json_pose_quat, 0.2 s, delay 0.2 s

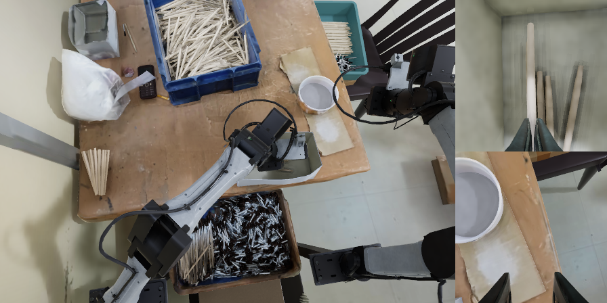R 406 -418 167, 44 -11 -89, -26 -97 -1, 32. L 332 -161 57, 8 -48 -87, -99 6 -13, 6. Camera 150 12 760, 29 -4 -96, -15 -99 0
{"right": {"position": [0.406, -0.418, 0.167], "rotation": [0.027, 0.964, -0.127, 0.233], "gripper": 0.032}, "left": {"position": [0.332, -0.161, 0.057], "rotation": [0.134, 0.650, -0.717, 0.213], "gripper": 0.006}}

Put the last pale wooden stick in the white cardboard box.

{"left": {"position": [0.332, -0.163, 0.047], "rotation": [0.131, 0.653, -0.711, 0.226], "gripper": 0.000}}
